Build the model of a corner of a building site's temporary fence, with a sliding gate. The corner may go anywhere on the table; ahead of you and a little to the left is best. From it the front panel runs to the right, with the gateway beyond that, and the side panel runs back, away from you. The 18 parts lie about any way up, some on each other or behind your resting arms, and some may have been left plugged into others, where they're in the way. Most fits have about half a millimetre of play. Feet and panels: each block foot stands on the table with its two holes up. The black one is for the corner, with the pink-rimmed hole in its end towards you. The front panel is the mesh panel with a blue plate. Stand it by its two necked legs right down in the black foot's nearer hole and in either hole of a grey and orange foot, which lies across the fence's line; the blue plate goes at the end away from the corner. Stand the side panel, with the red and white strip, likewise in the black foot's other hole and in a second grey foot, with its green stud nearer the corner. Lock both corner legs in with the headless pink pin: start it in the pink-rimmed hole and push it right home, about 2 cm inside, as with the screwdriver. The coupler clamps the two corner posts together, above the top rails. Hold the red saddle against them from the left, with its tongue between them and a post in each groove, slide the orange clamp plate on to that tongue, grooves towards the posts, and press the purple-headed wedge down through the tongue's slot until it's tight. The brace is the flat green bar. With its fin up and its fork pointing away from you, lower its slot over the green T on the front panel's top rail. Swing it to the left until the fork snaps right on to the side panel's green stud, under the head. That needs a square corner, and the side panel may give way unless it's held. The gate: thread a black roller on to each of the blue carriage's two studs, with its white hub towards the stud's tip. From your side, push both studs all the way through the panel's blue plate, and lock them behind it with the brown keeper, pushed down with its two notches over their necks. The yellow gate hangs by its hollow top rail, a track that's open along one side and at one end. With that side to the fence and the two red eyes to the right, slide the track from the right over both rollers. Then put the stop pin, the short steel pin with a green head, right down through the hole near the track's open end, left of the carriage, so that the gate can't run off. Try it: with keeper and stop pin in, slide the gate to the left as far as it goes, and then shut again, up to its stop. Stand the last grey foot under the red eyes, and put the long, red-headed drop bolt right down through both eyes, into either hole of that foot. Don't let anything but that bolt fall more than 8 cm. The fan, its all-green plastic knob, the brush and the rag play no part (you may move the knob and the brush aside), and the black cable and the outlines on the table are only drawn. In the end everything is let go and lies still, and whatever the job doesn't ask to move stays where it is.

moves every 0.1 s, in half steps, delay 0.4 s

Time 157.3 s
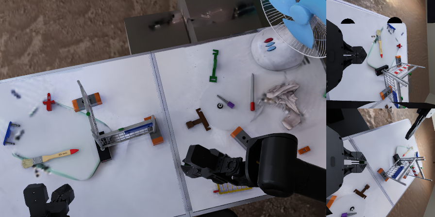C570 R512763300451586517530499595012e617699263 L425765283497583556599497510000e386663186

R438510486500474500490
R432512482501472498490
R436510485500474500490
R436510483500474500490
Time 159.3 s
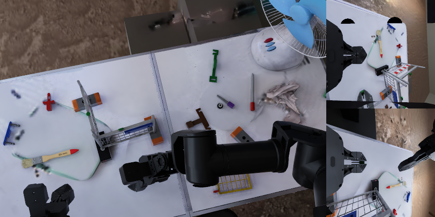C570 R471773287453587484469501595012e583699291 L425765283497583556599497510000e386663186

hold
hold
R498508499
R500514500499498502490
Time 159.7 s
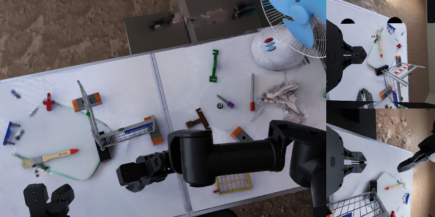C570 R470773287453587483467500594012e581699292 L425765283497583556599497510000e386663186

R502516499
R504518499
R503516497499500502490
R503510497
R505512497
R502514499
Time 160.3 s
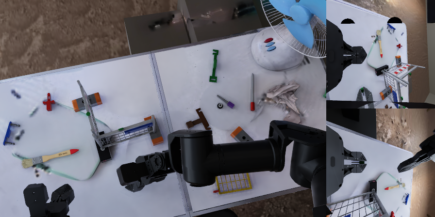C570 R469775288452586483466500594012e581699292 L425765283497583556599497510000e386663186

R503514497
R501508496
hold
hold
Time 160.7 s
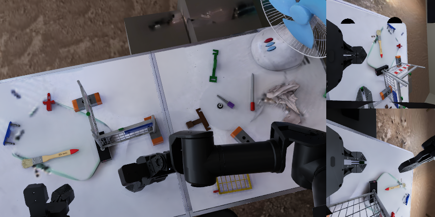C570 R469777288451586483466499594012e582699291 L425765283497583556599497510000e386663186

hold
hold
R500500500500500500514
R500500500500500500512
R500500500500500500510
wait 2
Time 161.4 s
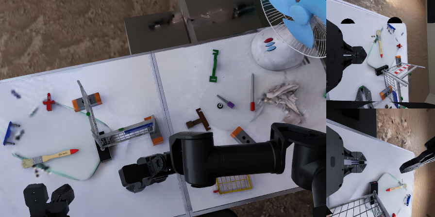C570 R469778287451586483466500594012e582700291 L425765283497583556599497510000e386663186

hold
hold
hold
hold
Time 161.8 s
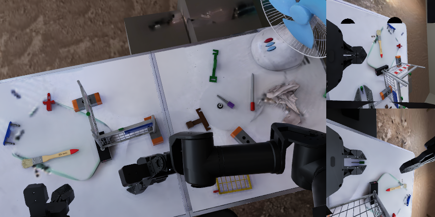C570 R469778287451586483466500594022e582700291 L425765283497583556599497510000e386663186

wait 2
R512472503 L520502501495514503532
R523444508 L538504504490530508532
R537438524501508502500 L543498511492534508527
R547448535502514507500 L538496514494532507511
R543470524501512504500 L528498510495522505500
R547482525501516504500 L522498512495518505500
R556482529500522506500 L523500508495522505500
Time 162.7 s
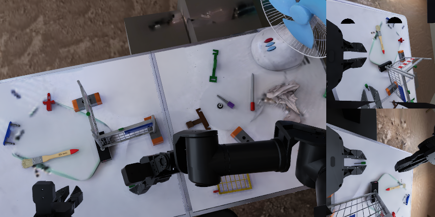C570 R473772287451586483467500594022e585698291 L429766282502586551600500496025e386664188

R569486537500526506500 L526498511495524505500
R544490522501516504500 L514498508497514503500
R544490520501516504500 L516498510499514504500
R553484526502522509500 L521502506495520505500
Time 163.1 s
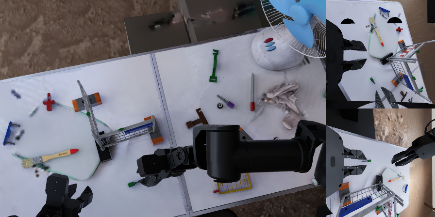C570 R482766293447584489477498597022e596696289 L436767283507589546598503479031e386668192

R569486537502526507500e572476453 L528500510492522506500
R546492521501516502500e544486466 L514498510497514505500
R544490520501516504500 L516498510497514503500
R555484527500522506500 L519502505495520505500
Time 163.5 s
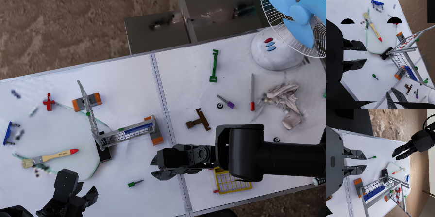C570 R491763299442581498492496600022e608693283 L440767284511590541594505466031e387671196

R573486538500526506500 L529500508495524505500
R546490521501516504500 L517500507497514503500
R548494521501516502500 L517500507497514503500e510520523
R553486526500520506500 L520504503494520507500e512524532
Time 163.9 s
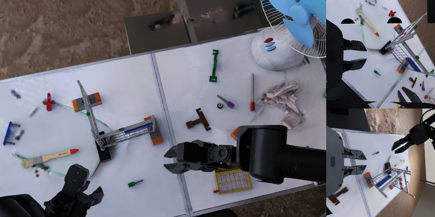C570 R501761304439579507506495600022e619689276 L445768284513592536589506454031e388674202

R569486535503524505500 L530502506493522504500
R548494521501514502500e527458484 L517500507495514503500
R522502504e511488490 L521500508495520505500
R504500501 L534504505492530508500
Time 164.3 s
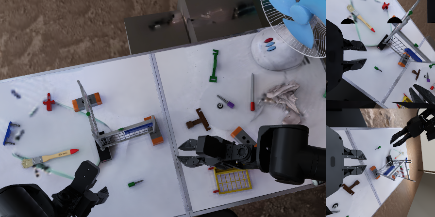C570 R511758310437576517521496598022e628680272 L449768285514594531581507442031e389677208

L545502508490536508500
L542502507489536510500
L521500508494520507500
L519502505495518505500
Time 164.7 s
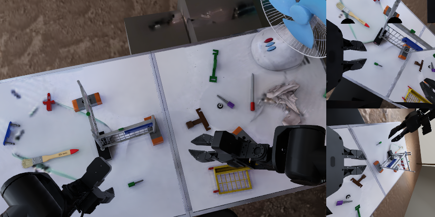C570 R519757313437575522529495596022e633673270 L454769285515596524571506430031e392680216

L520504503492522506500
L526502505494522507500
L511502505497512505500
L508502502497510503500e506476531
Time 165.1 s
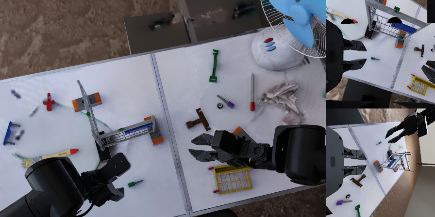C570 R519757314437574523529495596022e633673270 L462769286515598515555504417031e396680228

L509500504497510503500e508472533
L508500508499510504500
L509500506497510503500
L509500504497510503500
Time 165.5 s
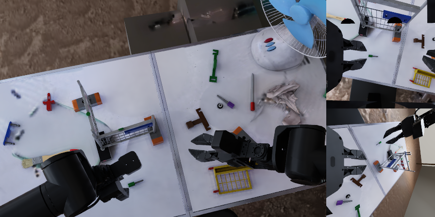C570 R519757314437574523529495596022e633673270 L466770286514599509544502410031e399678236

L511500507499510502500
L509500504498508501500
L504500501e507482520
L501500504e503484513
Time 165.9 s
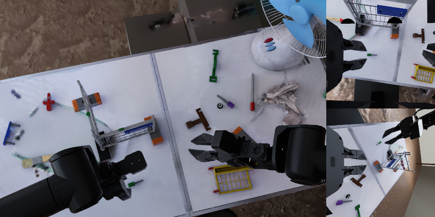C570 R519757314437574523529495596022e633673270 L468770286512599506538501407031e401675241

L496500507
L498500506
L499498504
hold
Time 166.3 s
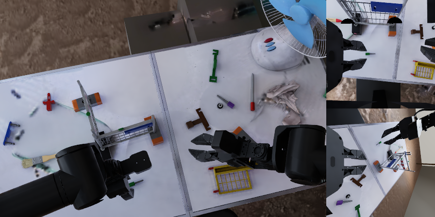C570 R519757314437574523529495596022e633673270 L470770286512599503534499406031e402673245

hold
L503514503
L505526505502496501500
L506532502500494500500
L504520499
L506514502
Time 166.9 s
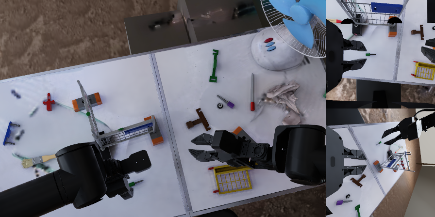C570 R519757314437574523529495596022e633673270 L470770287512599504534500406031e402672245

L503514503
L504516501
L502512501
L502510501
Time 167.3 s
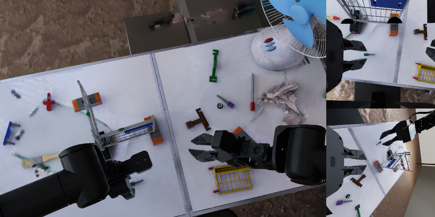C570 R519757314437574523529495596022e633673270 L470775287512599504536500407031e404675245

L501512502
L502514501e506496510
L502510501e506496510
L497504503501498502469
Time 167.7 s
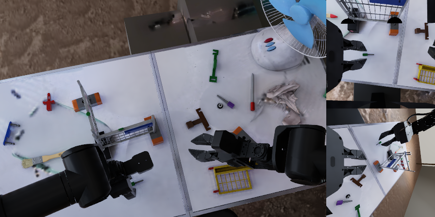C570 R519757314437574523529495596022e633673270 L471777287512599504536500407031e404676246

L499502504501498502469
L502500501500500500477
L499500502500500500490
L499500502500500500490
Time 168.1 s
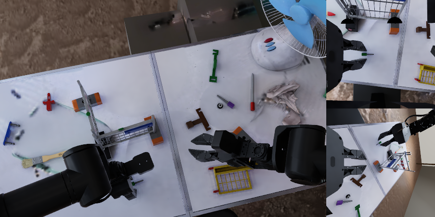C570 R519757314437574523529495596022e633673270 L471779287512599504536500407027e405676246

L498500501500500500490
hold
hold
hold
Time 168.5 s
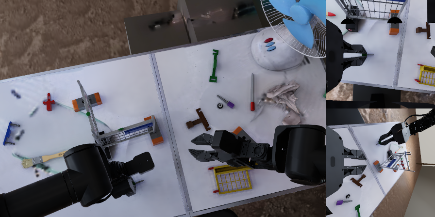C570 R519757314437574523529495596022e633673270 L472779287511599505536500407011e405676246

hold
L498476501500496500490
L498452501500492500490
L496456509501484496490
L493474511502476492490
L488492505502468492490
L488496505500464494490
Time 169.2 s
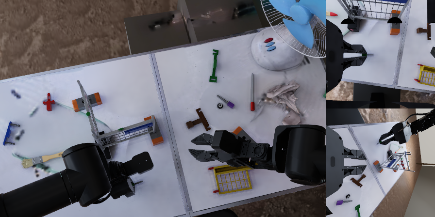C570 R519757314437574523529495596022e633673270 L471777287511599504538499408011e404676246

L486498505500462492490e488516468
L483498508500460492490e484510465
L480500507500460492490
L485500509500462492490
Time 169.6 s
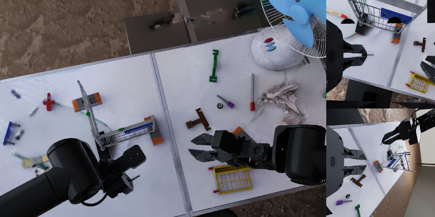C570 R519757314437574523529495596022e633673270 L469772288514599508555498416011e401678240

L484502506500462492490
L486502507500462492490
L482504506500460492490
L484506506500460492490
